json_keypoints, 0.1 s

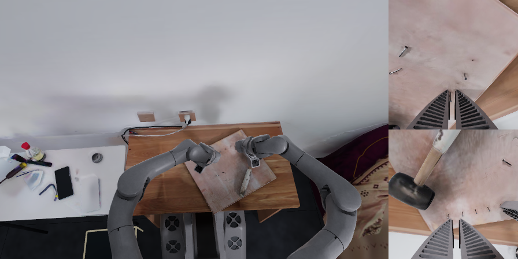R 611 -204 93, 43 10 -90, -20 98 1, 11. L 593 -75 36, 36 -24 -90, 62 78 4, 10. Camera 80 50 1302, 47 -2 -88, -6 -100 -1
{"right": {"points": [560.0, -216.2, 200.7, 614.3, -219.6, 92.6, 608.2, -189.0, 93.1]}, "left": {"points": [549.3, -46.9, 144.5, 601.9, -63.3, 36.8, 583.1, -87.1, 35.6]}}

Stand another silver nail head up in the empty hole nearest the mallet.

{"right": {"points": [560.0, -216.3, 200.8, 614.3, -220.0, 92.7, 608.1, -188.7, 93.2]}, "left": {"points": [551.8, -51.7, 150.6, 604.2, -68.3, 42.8, 584.3, -93.3, 41.7]}}
